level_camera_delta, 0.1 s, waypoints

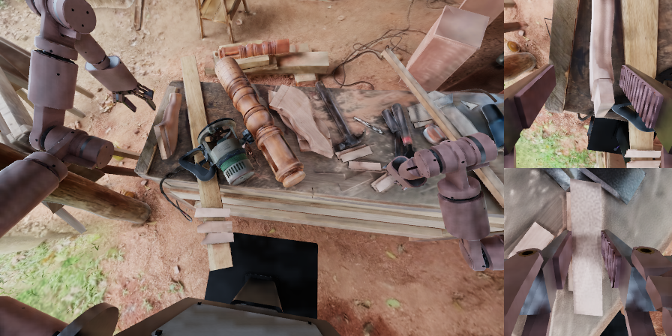R 439 689 242, 36 90 23, 53 0 -85, 26. L -403 537 457, -1 100 7, 100 0 5, 61. Camera 740, -6 92 39, 100 7 0

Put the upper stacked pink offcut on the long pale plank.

R464482485501479500489 L500500501500499499501
